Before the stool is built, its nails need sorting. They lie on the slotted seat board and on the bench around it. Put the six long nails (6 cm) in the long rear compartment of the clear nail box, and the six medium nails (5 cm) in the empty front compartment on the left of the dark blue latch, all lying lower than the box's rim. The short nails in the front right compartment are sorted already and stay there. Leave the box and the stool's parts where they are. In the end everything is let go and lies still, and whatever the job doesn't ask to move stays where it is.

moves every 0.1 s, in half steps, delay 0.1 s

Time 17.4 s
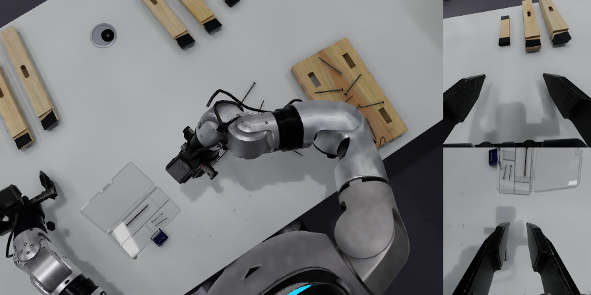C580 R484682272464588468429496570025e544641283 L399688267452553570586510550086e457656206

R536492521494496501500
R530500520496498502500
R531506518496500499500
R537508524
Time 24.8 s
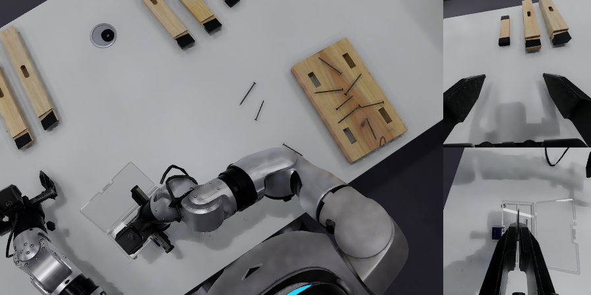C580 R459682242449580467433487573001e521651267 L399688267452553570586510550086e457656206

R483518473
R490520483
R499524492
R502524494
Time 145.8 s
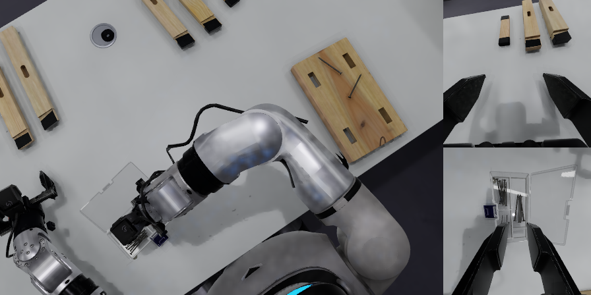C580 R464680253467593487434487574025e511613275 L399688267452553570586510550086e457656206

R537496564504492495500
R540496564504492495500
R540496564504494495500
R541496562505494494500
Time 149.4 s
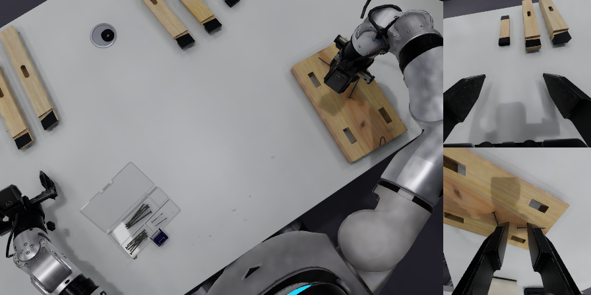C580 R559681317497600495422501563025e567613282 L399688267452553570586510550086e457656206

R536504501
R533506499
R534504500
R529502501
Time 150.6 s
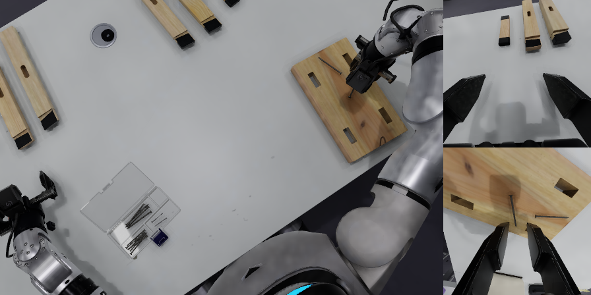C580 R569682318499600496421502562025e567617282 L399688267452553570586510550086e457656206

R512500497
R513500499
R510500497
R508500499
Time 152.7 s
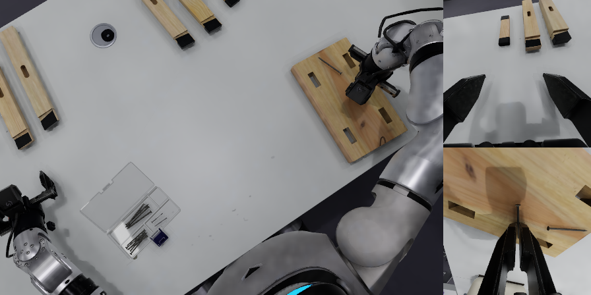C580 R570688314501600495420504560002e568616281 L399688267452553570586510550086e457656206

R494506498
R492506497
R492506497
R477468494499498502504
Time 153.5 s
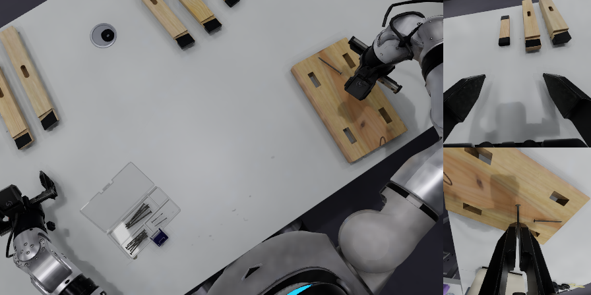C580 R567679314500600496421502561002e571610278 L399688267452553570586510550086e457656206

R493500500
R492498501
R492498501
R494500501
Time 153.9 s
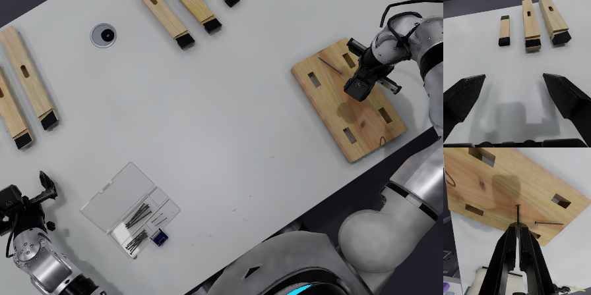C580 R566679313501600495421504561002e571610278 L399688267452553570586510550086e457656206

R494500501
hold
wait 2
R470498500500502503500
R443494500
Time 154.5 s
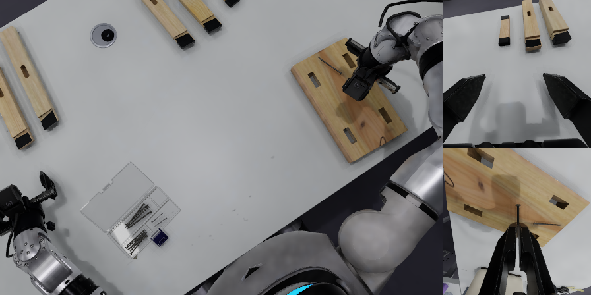C580 R565679313500600495420503560002e571610278 L399688267452553570586510550086e457656206

R422494498501504506500
R419494496499506504500
R418494494498506506500
R416494493498506506500
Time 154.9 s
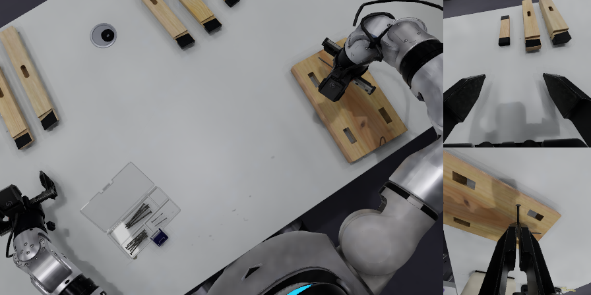C580 R553678313498600495421501561002e569608279 L399688267452553570586510550086e457656206

R418494490498506506500
R417492489500506507500
R418492487500506507500
R417492484501506506500
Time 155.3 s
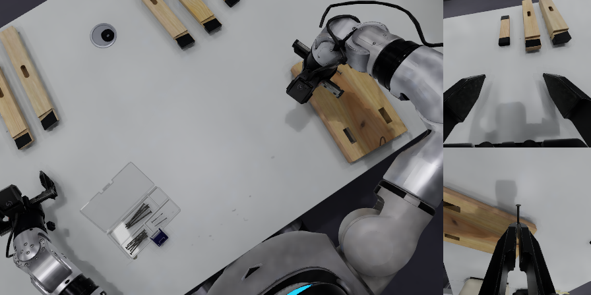C580 R539677311495600494422500563002e565608282 L399688267452553570586510550086e457656206

R417492482501506506500
R418492480500506507500
R419492478500506507500e471508513
R418492477500506507500e469508512
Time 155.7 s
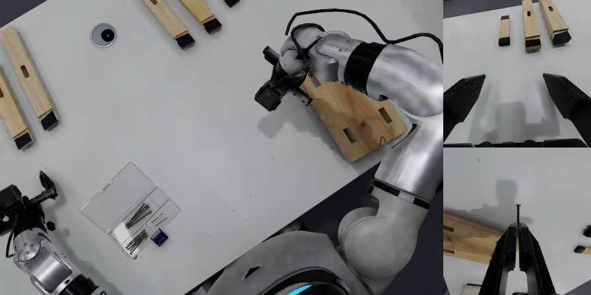C580 R525677308493600494424498565002e559607284 L399688267452553570586510550086e457656206

R417490474501506508500
R418488473501504508500
R421488470501506508500
R422490468501506508500
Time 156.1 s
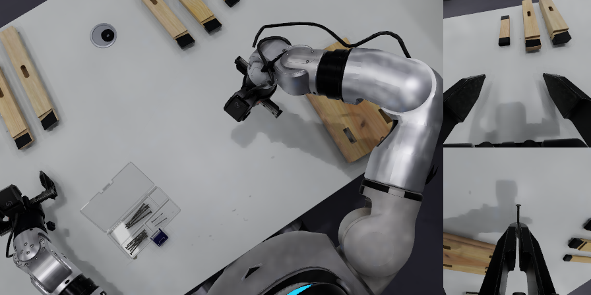C580 R512677303490599494426497567002e552609286 L399688267452553570586510550086e457656206

R424490465501506508500
R425490463501506508500
R428490460501506508500
R429490458501506508500
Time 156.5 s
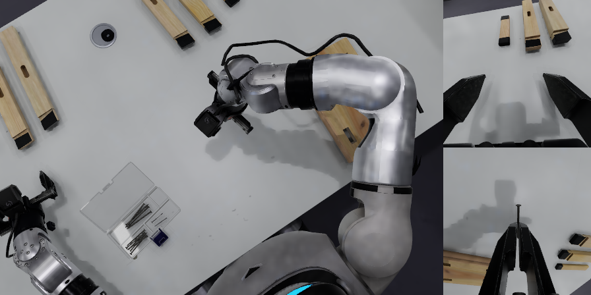C580 R499678296487599494428495569002e543610287 L399688267452553570586510550086e457656206

R430490457501506508500
R431490455501506508500
R432490453501506508500
R434490455501506508500e453518490
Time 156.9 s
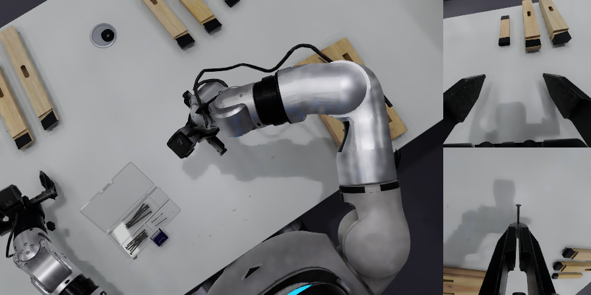C580 R488678287484598494429493570002e534612287 L399688267452553570586510550086e457656206

R436490451501506508500e452520488
R436490451502506511500
R440490449503508510500
R444492447501508508500
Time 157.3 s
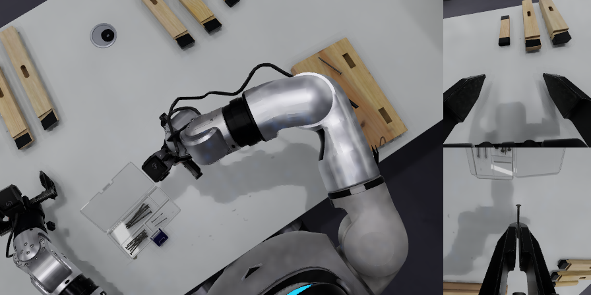C580 R477678277480598494431490572002e525615284 L399688267452553570586510550086e457656206

R447494444501506508500
R448494445500506507500
R451496442500506507500
R452496443500508507500
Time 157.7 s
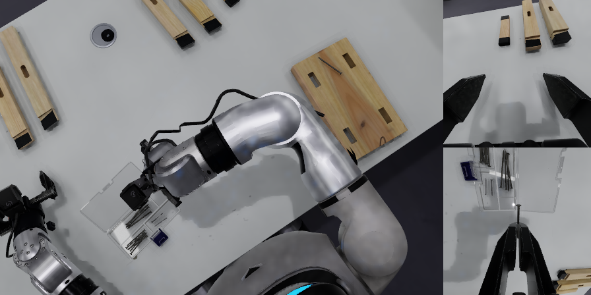C580 R468679265477597495433488573002e516619279 L399688267452553570586510550086e457656206

R469494465501506506500
R472496470501506506500
R472500470501504506500
R472504460
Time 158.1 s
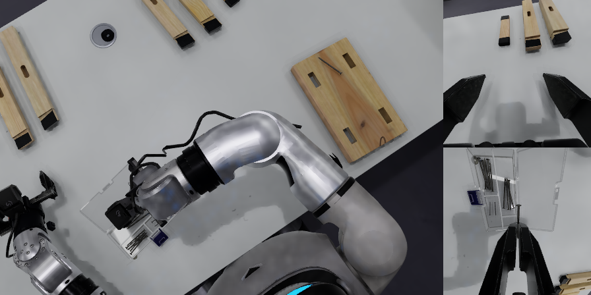C580 R462680258474597495436486575002e510622274 L399688267452553570586510550086e457656206

R480500480
R485504487
R488506486501502506500
R487508483
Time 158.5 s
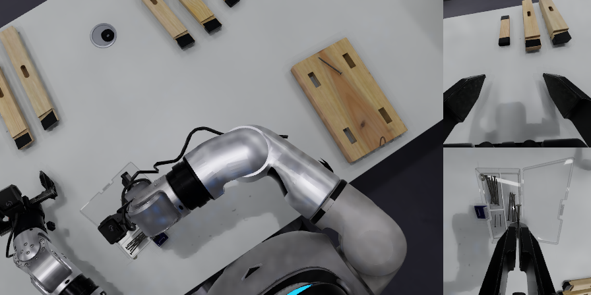C580 R460681253474596495436486576001e507624269 L399688267452553570586510550086e457656206

R488506486
R488504489
R487504491
R487504491
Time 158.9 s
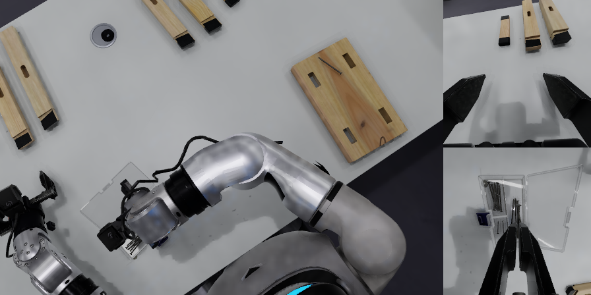C580 R458683250473596495437486577001e506626267 L399688267452553570586510550086e457656206

R489506492
R494502495
R494498498
R497498500
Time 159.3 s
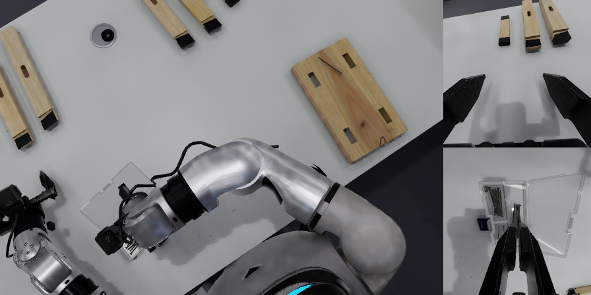C580 R457685249472596495437486577001e505627266 L399688267452553570586510550086e457656206

R497498500
R497496500
R496496499
R496496499
R497496500
hold
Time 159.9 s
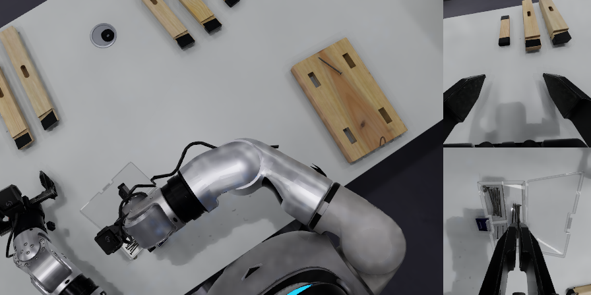C580 R457685249472596496437485576001e505627266 L399688267452553570586510550086e457656206

hold
hold
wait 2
R499508502
R499518502
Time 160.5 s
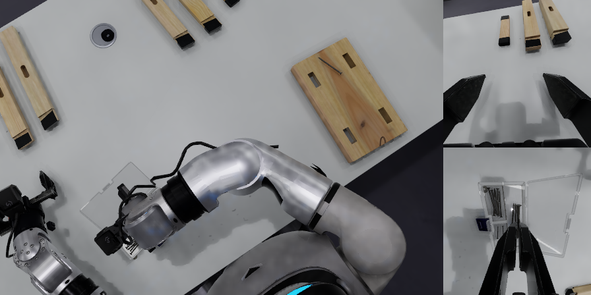C580 R457684249471596496437485576001e505627266 L399688267452553570586510550086e457656206

R499528502
R502532501
R502524501
R502516501
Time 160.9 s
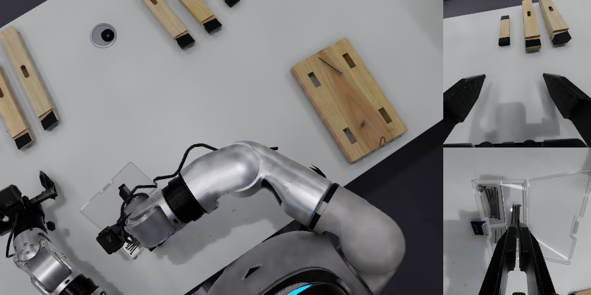C580 R456688249471596496437484576001e505628265 L399688267452553570586510550086e457656206

R500508500500500500514
R501506498498500499507
R506478499
R510450500
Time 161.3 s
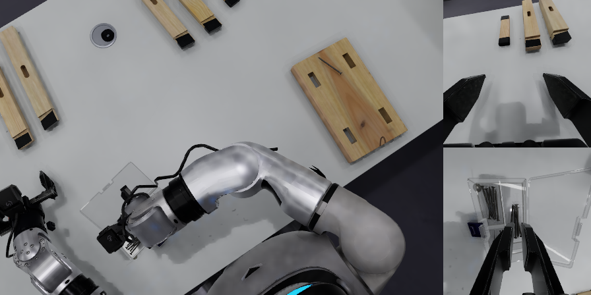C580 R456689249470595496437483576008e505629266 L399688267452553570586510550086e457656206

R520450520496508499500
R529470541494516501500
R536486556493520503519
R536490556495518504519
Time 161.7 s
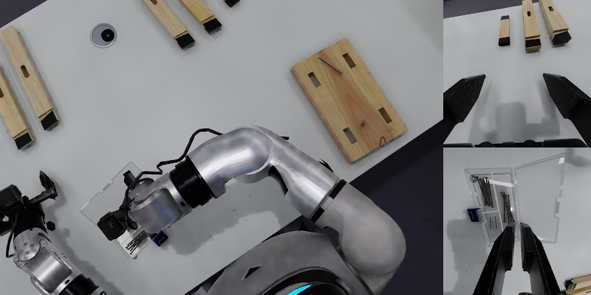C580 R459682256469595498443483580011e509626271 L399688267452553570586510550086e457656206

R537490554495518504511
R537492554495518504500
R537494554494520505500
R537494554494520505500
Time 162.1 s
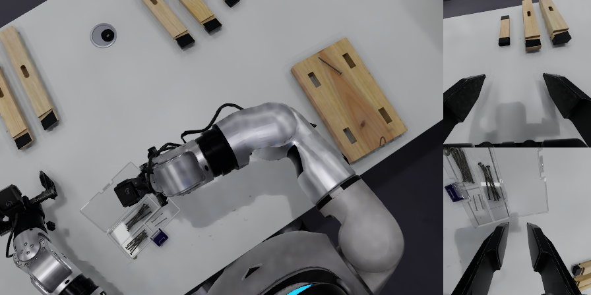C580 R466681268467594501454483587025e518627279 L399688267452553570586510550086e457656206

R541492552494520505500e555488533
R541492552494520505500e556486528
R545496547491518506500
R543498546493518507500
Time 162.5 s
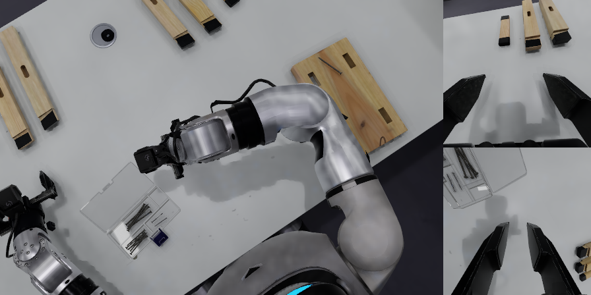C580 R474679280465594504467483593026e528626285 L399688267452553570586510550086e457656206

R546498546494520505500
R543494546493520507500
R546494546493520507500
R548494547494522508500
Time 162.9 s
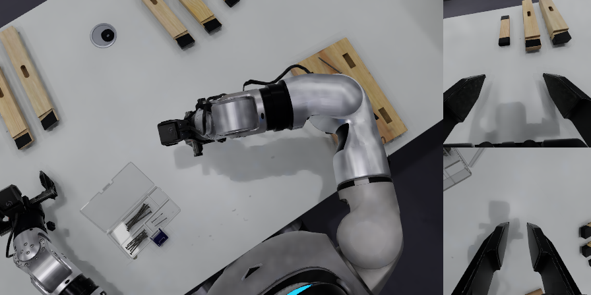C580 R484680290464593507481485597026e539625288 L399688267452553570586510550086e457656206

R547496544494522508500
R549494545494522508500
R550494544494522508500
R553496543496522509500
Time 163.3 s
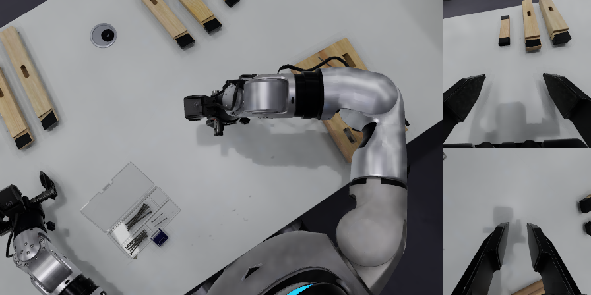C580 R494679299462592510496488599026e550624288 L399688267452553570586510550086e457656206

R554496542496522509500
R557496541496522509500
R558496540497522508500
R559496541497522508500
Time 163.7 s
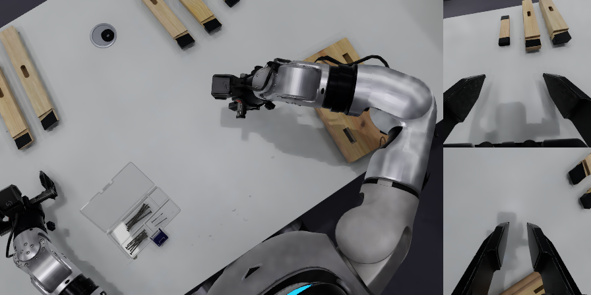C580 R506680307461591513511490599026e560622285 L399688267452553570586510550086e457656206

R561496539497522508500
R563498539499524509500
R565498537499524509500
R564498534496524509500
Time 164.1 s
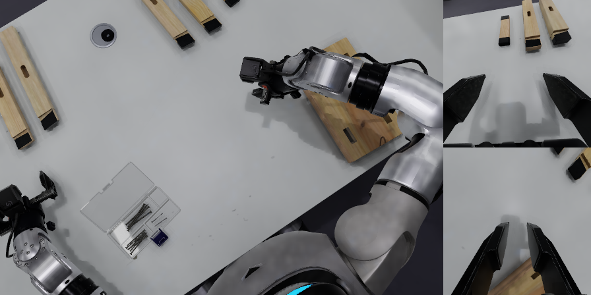C580 R518680313461590518524492597026e567620282 L399688267452553570586510550086e457656206

R566498531496524509500
R569500531496524509500
R570500529497524508500
R570498529497524508500
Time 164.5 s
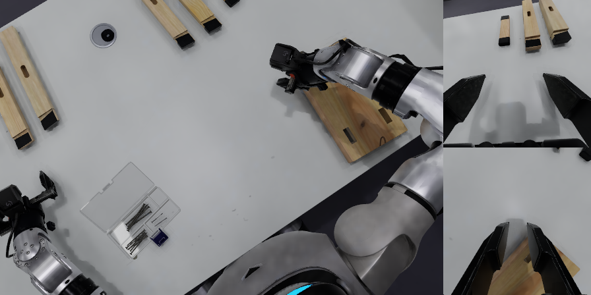C580 R530681318460589521538495592026e573617278 L399688267452553570586510550086e457656206

R576500525497524508500
R580502523497524508500
R554502514499518504500
R549500514499516504500
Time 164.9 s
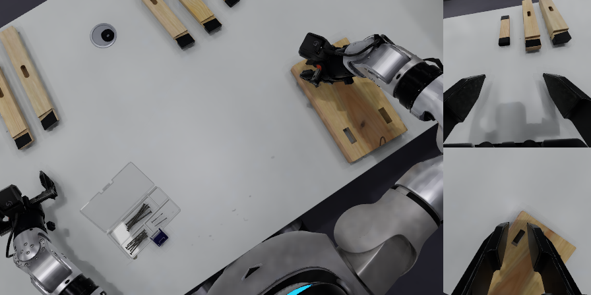C580 R542681322460588525549498587026e576616275 L399688267452553570586510550086e457656206

R552502510498516503500
R558504512498518503500
R540502509499512502500
R537500507499510502500
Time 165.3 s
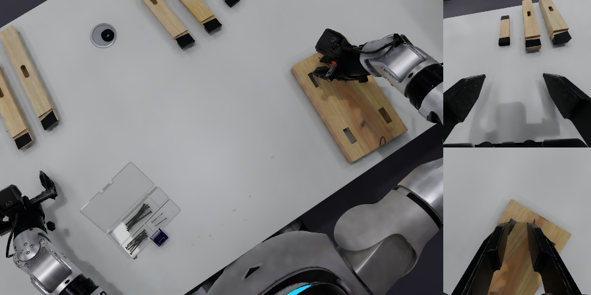C580 R548682323460587527555500583026e577615274 L399688267452553570586510550086e457656206

R538502505498510499500
R540504507498512499500
R535502506498512499500
R534502505498510499500
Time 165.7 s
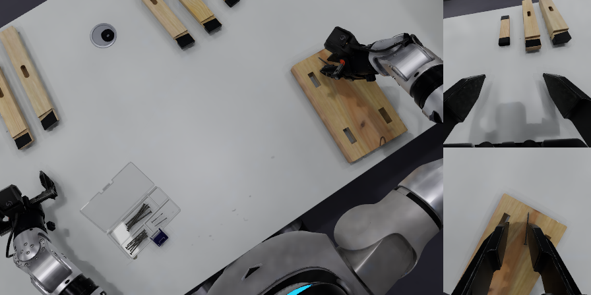C580 R552682324460587528558501581026e577615274 L399688267452553570586510550086e457656206

R532502504498508499500
R532502504500510500500
R530504502500510500500
R524502500498508499500
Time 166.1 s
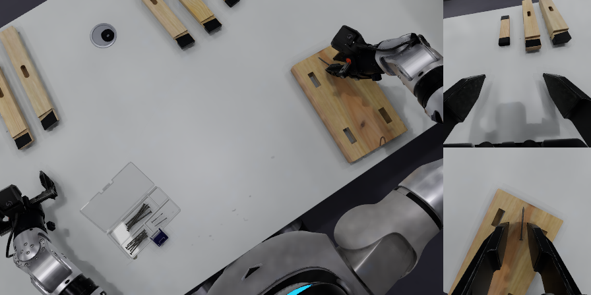C580 R555683324460587528560502580026e577616274 L399688267452553570586510550086e457656206

R522498504498506499500
R519500501
R519500501
R514502501
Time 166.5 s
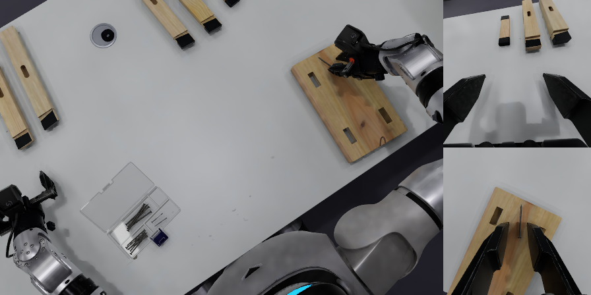C580 R556683325460587529561502579026e578616274 L399688267452553570586510550086e457656206

R514500501
R513500499
R508502499
R506500499
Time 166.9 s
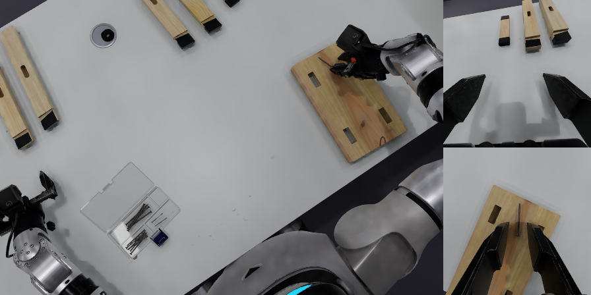C580 R557683325461587529562502578026e578616274 L399688267452553570586510550086e457656206

hold
hold
hold
hold
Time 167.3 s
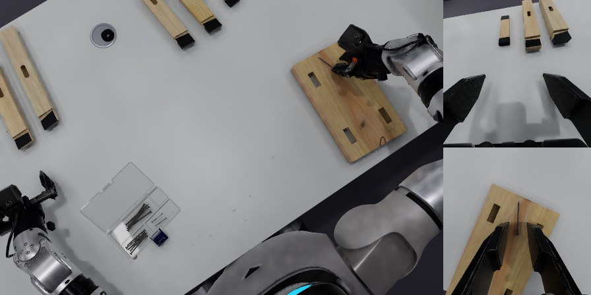C580 R558683325461587529563502578026e578616274 L399688267452553570586510550086e457656206

R495512504501502498494
R490522507500504500494
R491526506500502500490
R498520506503502500493
R501516506
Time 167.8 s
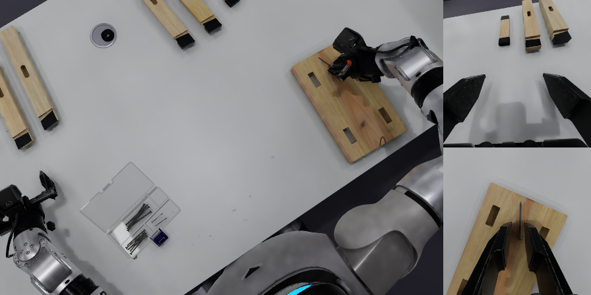C580 R557686325461588529564503577016e577618274 L399688267452553570586510550086e457656206

R499520504
R498514503502498501495
R500510500498498499495
R502510494497500498493
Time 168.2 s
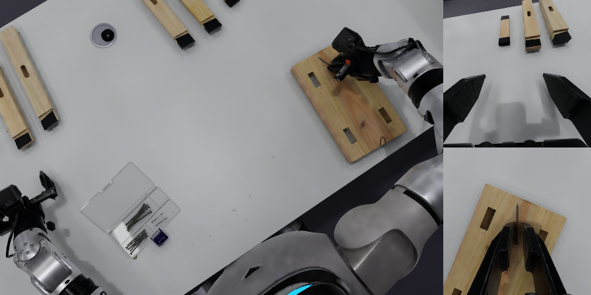C580 R556687326460586531564502577011e577620275 L399688267452553570586510550086e457656206

R502512494497500498495
R502510494497500498495
R502510494
R502510494
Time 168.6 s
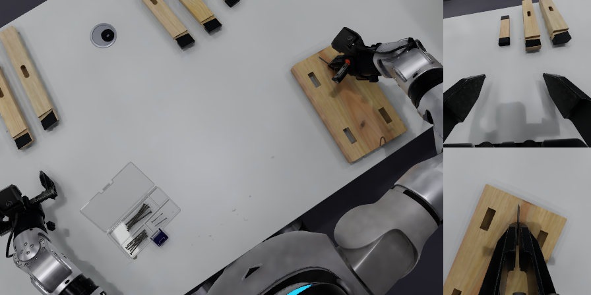C580 R556687326460586531564502577002e577620275 L399688267452553570586510550086e457656206

R502510494
R502508494
R491468486498500499504
R481430479
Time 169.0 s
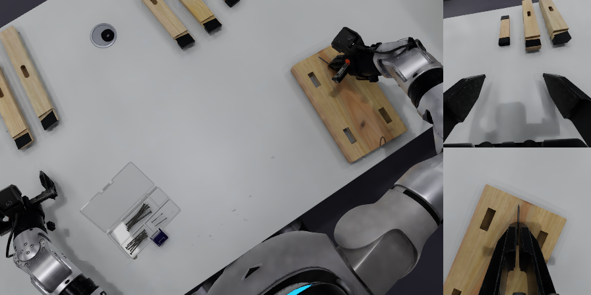C580 R557687326461587531564501577002e577619275 L399688267452553570586510550086e457656206

R475438480
R472462497503498507500
R482486504504498505500
R490484510505498504500
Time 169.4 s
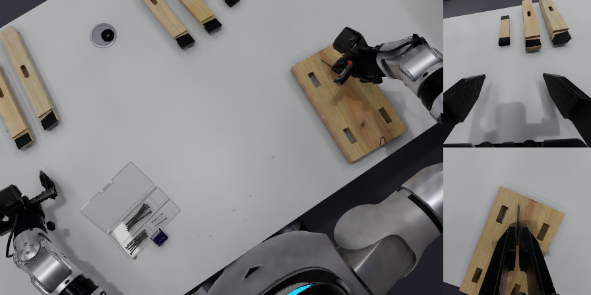C580 R556681322463589528564502577002e578613273 L399688267452553570586510550086e457656206

R490484510505498504500
R490484510505498504500
R494488508
R496492505
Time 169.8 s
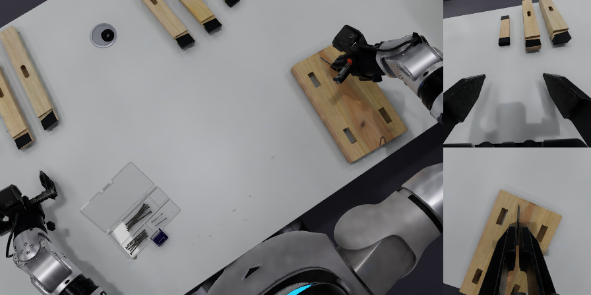C580 R555680323463588529564502577002e578613273 L399688267452553570586510550086e457656206

R498494503
R499496502
hold
hold
